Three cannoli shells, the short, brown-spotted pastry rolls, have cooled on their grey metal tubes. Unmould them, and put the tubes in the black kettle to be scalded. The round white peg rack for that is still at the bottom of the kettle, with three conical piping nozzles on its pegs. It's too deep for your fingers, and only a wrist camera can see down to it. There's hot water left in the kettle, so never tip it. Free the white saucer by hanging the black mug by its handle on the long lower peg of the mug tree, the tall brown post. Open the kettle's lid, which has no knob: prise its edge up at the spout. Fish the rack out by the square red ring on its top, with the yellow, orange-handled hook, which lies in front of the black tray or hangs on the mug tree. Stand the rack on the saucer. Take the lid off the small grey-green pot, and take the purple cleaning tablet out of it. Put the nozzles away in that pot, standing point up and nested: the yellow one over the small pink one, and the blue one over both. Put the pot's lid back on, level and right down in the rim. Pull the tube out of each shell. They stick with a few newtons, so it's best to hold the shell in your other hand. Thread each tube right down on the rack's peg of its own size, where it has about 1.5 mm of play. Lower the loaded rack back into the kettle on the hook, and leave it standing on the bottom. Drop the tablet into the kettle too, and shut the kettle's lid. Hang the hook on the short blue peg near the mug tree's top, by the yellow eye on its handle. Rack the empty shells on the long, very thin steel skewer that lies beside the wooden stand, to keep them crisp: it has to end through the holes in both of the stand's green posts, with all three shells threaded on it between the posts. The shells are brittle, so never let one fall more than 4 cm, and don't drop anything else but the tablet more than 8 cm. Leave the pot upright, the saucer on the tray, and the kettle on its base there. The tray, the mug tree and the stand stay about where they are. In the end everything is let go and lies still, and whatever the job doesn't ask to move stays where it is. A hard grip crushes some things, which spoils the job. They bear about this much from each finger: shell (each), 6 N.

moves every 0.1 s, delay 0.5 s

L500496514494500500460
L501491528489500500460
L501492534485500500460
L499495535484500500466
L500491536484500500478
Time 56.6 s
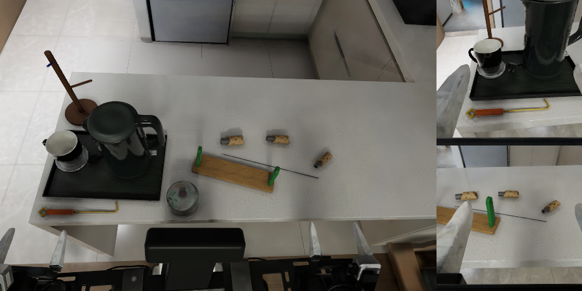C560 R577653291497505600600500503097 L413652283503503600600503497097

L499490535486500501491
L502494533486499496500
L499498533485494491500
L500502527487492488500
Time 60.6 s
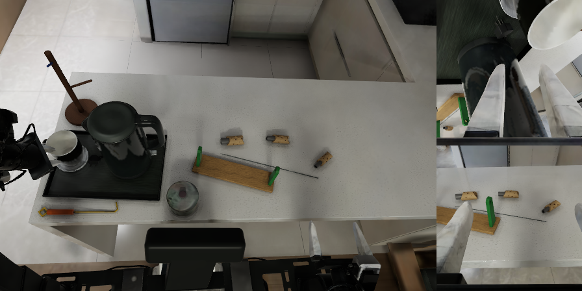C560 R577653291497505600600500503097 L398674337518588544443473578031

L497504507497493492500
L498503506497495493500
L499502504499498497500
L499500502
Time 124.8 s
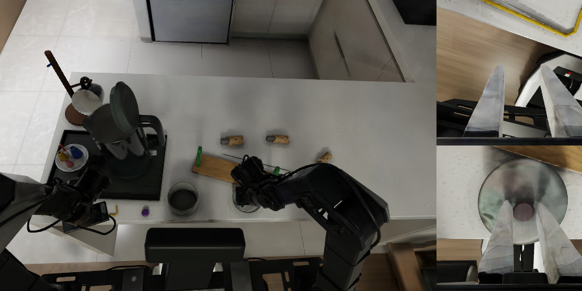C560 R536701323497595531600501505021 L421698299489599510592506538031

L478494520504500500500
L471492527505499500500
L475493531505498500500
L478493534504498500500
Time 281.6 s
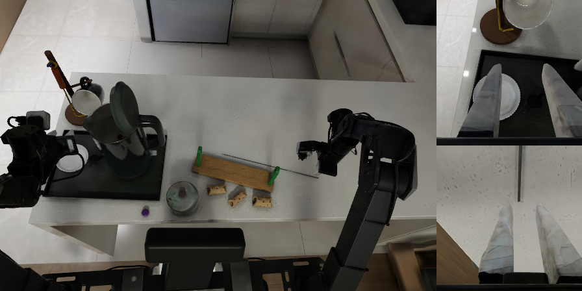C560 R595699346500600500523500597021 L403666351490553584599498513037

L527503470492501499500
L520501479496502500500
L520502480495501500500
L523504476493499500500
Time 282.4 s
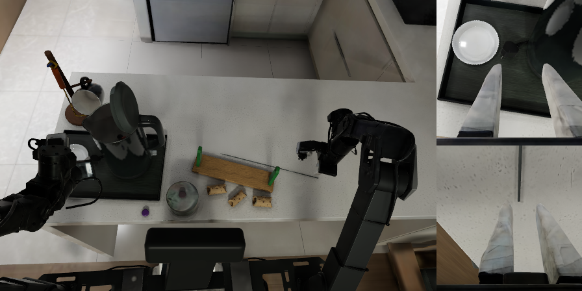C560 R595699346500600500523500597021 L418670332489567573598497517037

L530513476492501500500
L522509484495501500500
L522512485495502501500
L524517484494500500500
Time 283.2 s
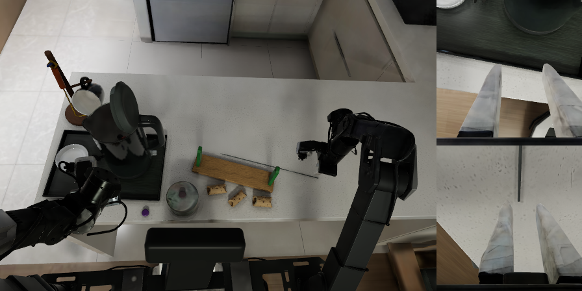C560 R595699346500600500523500597021 L434676316489578562598497521037

L527524488494501500500
L520519491496501500500
L518516492497502500500
L516514493497501500500
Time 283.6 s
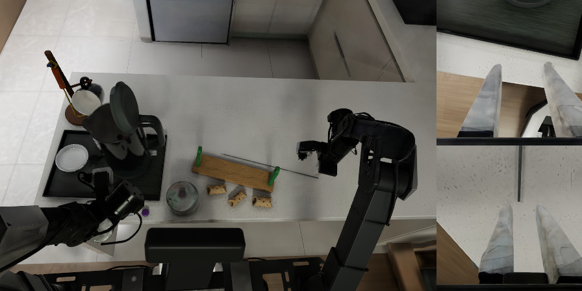C560 R595699346500600500523500597021 L443683311489582556598498522037

L515513493497501500500
L513511494497500500500
L511508495
L509507497
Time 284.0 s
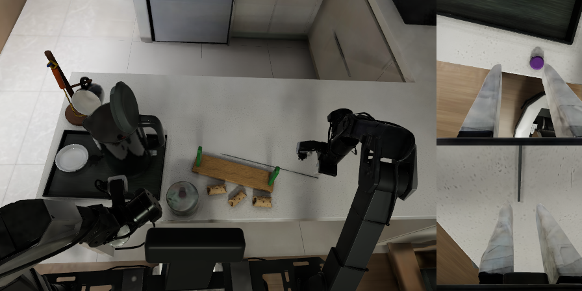C560 R595699346500600500523500597021 L451691307490585551598499522037

L507506497499501500500
L507505497
L507505497498500500500
L508505497
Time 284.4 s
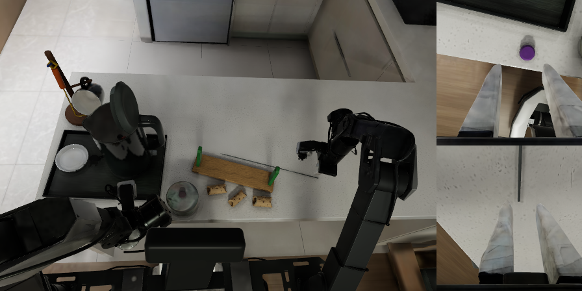C560 R595699346500600500523500597021 L455695305490587548597499523037

L505504498
L503502499
hold
hold
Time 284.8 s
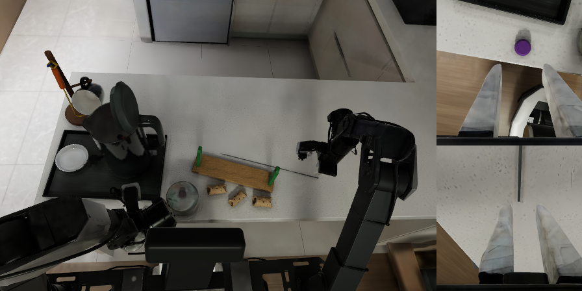C560 R595699346500600500523500597021 L457697304490588547597499523037

hold
R498510499 L499511505500501500492
R497519498 L497519509500501501492
R496521496499499500500 L492523509499499502495
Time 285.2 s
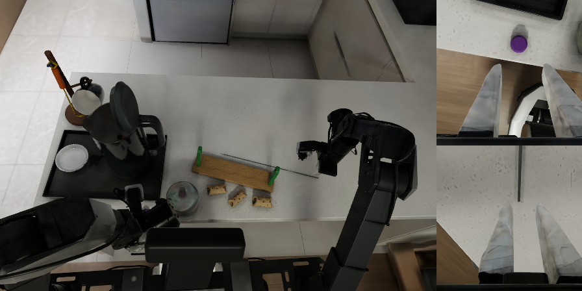C560 R595699346500600500523500597021 L458698304490588546597499523037

R496520495 L492520507
R497513497 L495513505
R498510499 L496510504
R499509499 L497509504
R499510499 L497509503
R499509498 L496509503
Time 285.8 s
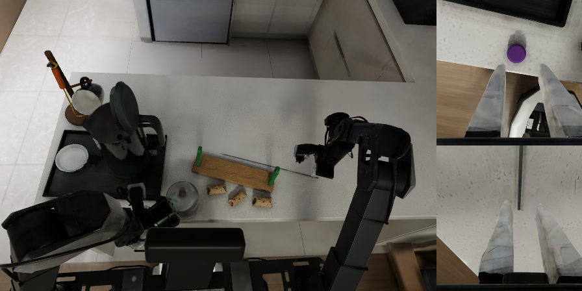C560 R594705346501600501522499597021 L458705307490588546598499522030

R499508498 L497508503
R499508498 L497508503
R499508499 L497507502
R499506499 L497505501
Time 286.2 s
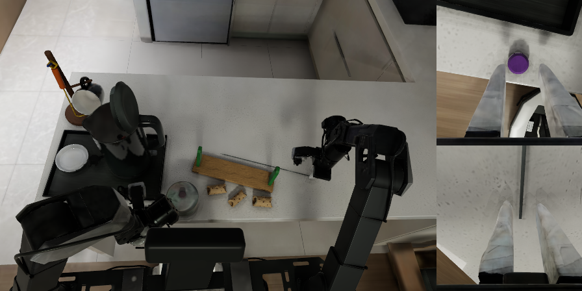C560 R594708346501600501522499598021 L458708309490588546597499522030

R499503499 L497502500
R499502499 L498501500
R499501499
R499501499
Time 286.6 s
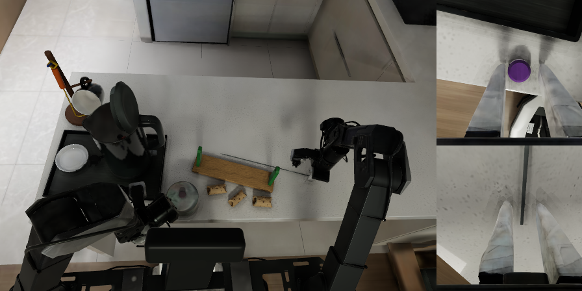C560 R594711346501600501522499598021 L457710310490588546598499522030

R499501499
R499501498
R500501499
hold
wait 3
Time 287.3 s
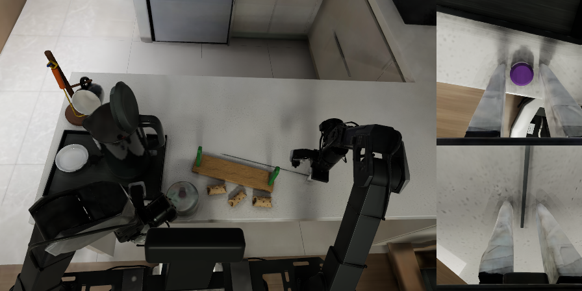C560 R594711346500600500522499598021 L457711310490588546597500522030

R500500500500500500479 L500500500500501500481
R500500500500500500479 L500500500500501500481
R500500500500500500491 L500500500500500500489
L500500500500500500491
L500500500500500500491
L500500500500500500491
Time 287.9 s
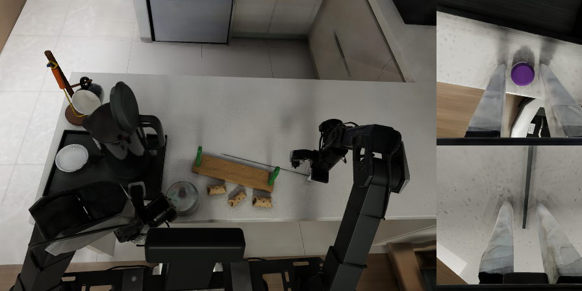C560 R594711345500600500522500598009 L457711310490588546598500522022

R500494501 L499485501
R500488503 L499470502501501500490
R501488503 L501469505
R503473504 L497461510504502497490
R504459501 L487454511504504499490
R510460502503500499498 L486451513505503498490
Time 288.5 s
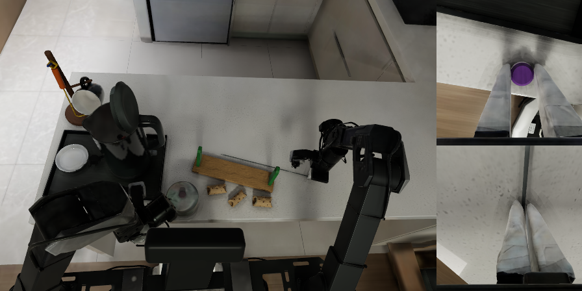C560 R594711345500600499522500598003 L456711310488589545598502522021

R516470501504500499498 L489456513505503497490
R519479497 L488461511504503498490
R513488497 L492474507503502498490
R518491498502501500498 L493473508504502498490
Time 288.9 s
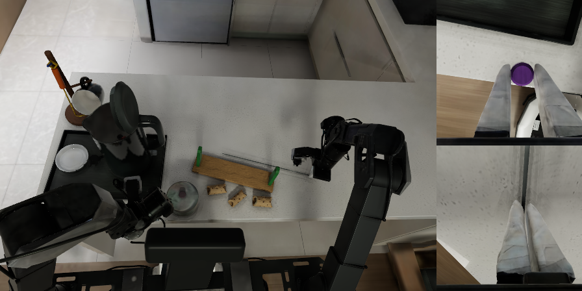C560 R594703345500600497522503598002 L453697311490588547598502517020

R526491496503500499498 L490470508503503499490
R533490494503501499498 L487462511504503498490
R522493496 L493472509504501498490
R523495496502501500498 L492473508504501498490
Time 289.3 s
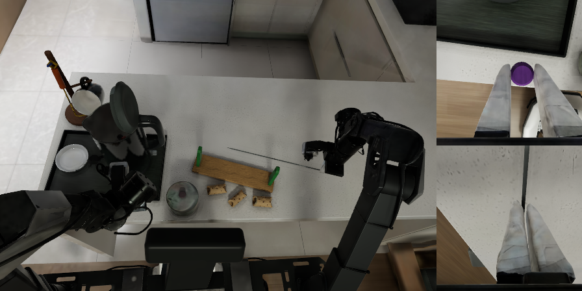C560 R599695344500600500522500597003 L448683315494585552599499513020

R529495495503500500498 L489470508503503500490
R538494493503502499498 L486461511505503499490
R526495495502502499498 L492471509504501498490
R524496495 L492473509504502498490
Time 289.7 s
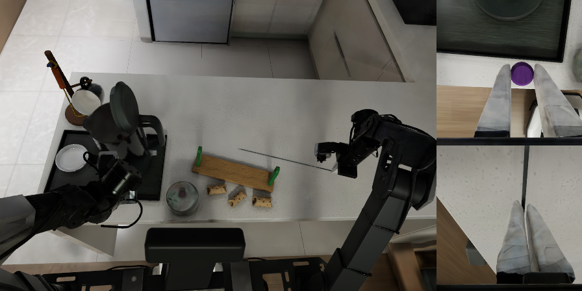C560 R609692343501600503523497597003 L444672318497584555600498509020

R527496492502500499498 L490470510503504499490
R536496489503502499498 L486463513505503499490
R525498492 L491472510505501499490
R524496491502501499498 L491476514504503499490
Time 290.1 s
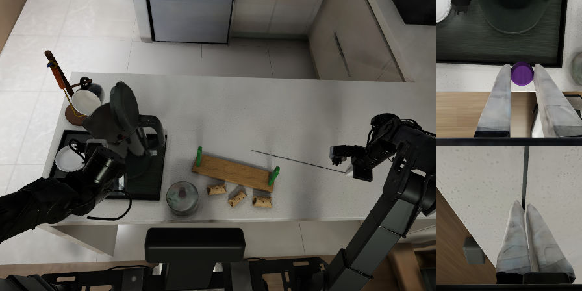C560 R620691341502600506523494597003 L440662321499582558600498505020

R526494488503500499498 L489476520504506499490
R533492483504501499498 L485471526506505499490
R529494479503502499498 L487478531508506499490
R523495478502502499498 L489485536508507499490
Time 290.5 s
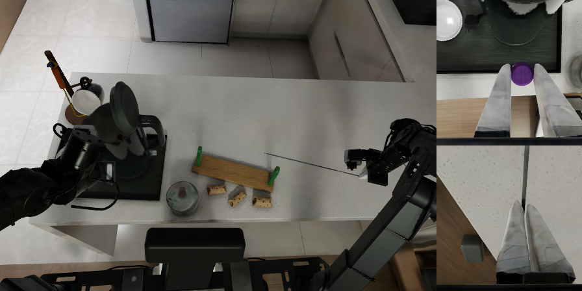C560 R630690337503600508524492597003 L436652324502579561600498500020

R518496476 L490491539508507499490
R511498483 L493494526505504499490
R507498484501501500498 L494498526505504500490
R505497485 L495500530506507500490
